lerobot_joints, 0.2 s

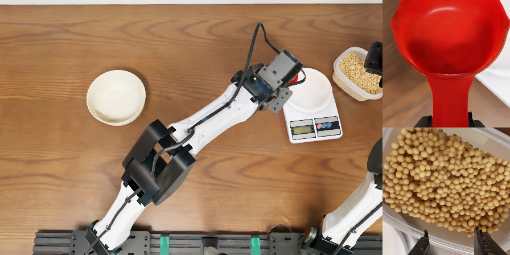R joints -23 119 105 -57 -1 0, 446 -433 147, 30 -12 -95, -37 -93 0, 23. L joints -48 130 110 -36 -3 -6, 394 -168 119, 41 -37 -83, -65 -76 1, 18. Camera 27 36 894, 32 1 -95, 1 -100 -1
{"right_j1.pos": -23.0, "right_j2.pos": 118.8, "right_j3.pos": 104.7, "right_j4.pos": -56.6, "right_j5.pos": -1.2, "right_j6.pos": -0.4, "right_grip.pos": 26, "left_j1.pos": -48.0, "left_j2.pos": 129.6, "left_j3.pos": 109.5, "left_j4.pos": -36.3, "left_j5.pos": -3.1, "left_j6.pos": -6.5, "left_grip.pos": 21}

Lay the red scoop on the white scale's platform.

{"right_j1.pos": -23.0, "right_j2.pos": 118.8, "right_j3.pos": 104.7, "right_j4.pos": -56.6, "right_j5.pos": -1.2, "right_j6.pos": -0.4, "right_grip.pos": 27, "left_j1.pos": -50.4, "left_j2.pos": 143.6, "left_j3.pos": 129.0, "left_j4.pos": -38.5, "left_j5.pos": 1.7, "left_j6.pos": 1.6, "left_grip.pos": 13}
